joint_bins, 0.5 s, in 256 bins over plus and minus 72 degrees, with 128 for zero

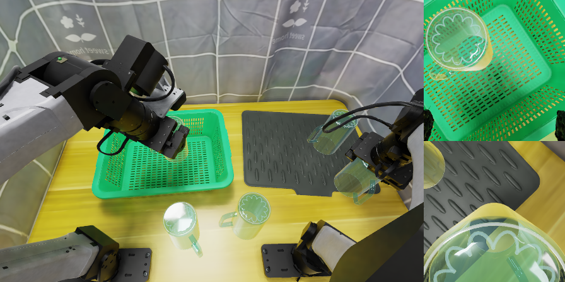R joints -39 62 51 -58 4 8, 174 -390 142, 23 -28 -93, -76 -65 1, 73. L joints -31 67 65 -63 0 -1, 228 94 198, 36 -21 -91, -51 -86 0, 93. Camera -67 3 592, 59 -3 -81, -3 -100 2

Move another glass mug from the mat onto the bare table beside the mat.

102 135 132 131 125 120 182 128 128 128 128 128 128 255
